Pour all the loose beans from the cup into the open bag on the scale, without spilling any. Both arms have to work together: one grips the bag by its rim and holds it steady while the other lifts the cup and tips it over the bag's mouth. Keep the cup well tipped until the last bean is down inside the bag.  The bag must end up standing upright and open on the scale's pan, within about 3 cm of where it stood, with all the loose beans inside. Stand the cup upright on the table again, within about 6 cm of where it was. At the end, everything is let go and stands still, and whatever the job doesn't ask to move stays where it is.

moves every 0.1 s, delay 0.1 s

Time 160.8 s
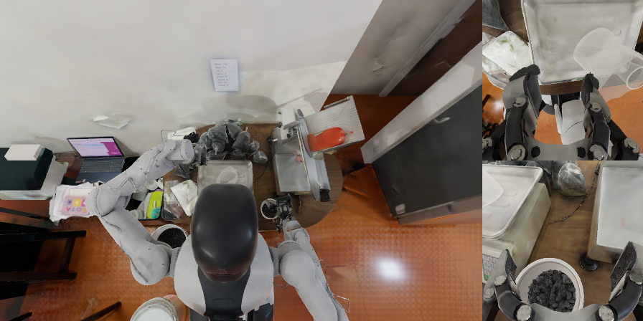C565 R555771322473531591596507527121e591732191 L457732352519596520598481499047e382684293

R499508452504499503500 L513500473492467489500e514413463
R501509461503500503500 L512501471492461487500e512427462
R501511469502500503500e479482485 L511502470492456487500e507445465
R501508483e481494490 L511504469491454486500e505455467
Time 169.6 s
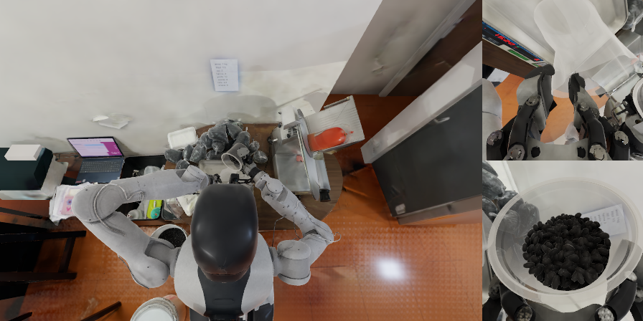C565 R498724362433505574518405524110e598751270 L478747332535590525555459572016e394651284

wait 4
R499499498503500498490
R498498495506500496490
R494497490509499494490
R493497488511499493490
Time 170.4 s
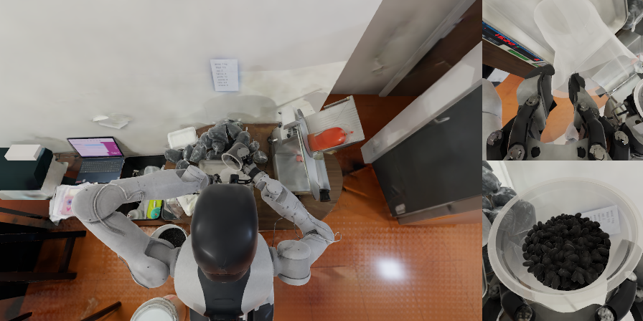C565 R498723361434503575515403517110e598751269 L478747332535590525555459572016e394651284

R493497488511499493490
R494497489510499493490
R494497490510499494490
R495497490510499494490
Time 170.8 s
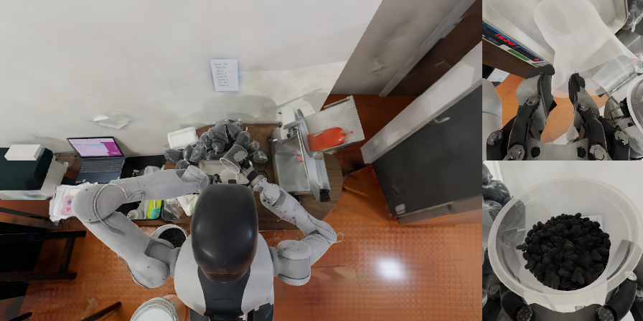C565 R495721358433498575505400502110e600749269 L478747332535590525555459572016e394651284

R495499491510500494490
R495498491510500494490
R495499491509499494490
R495498492509499494490
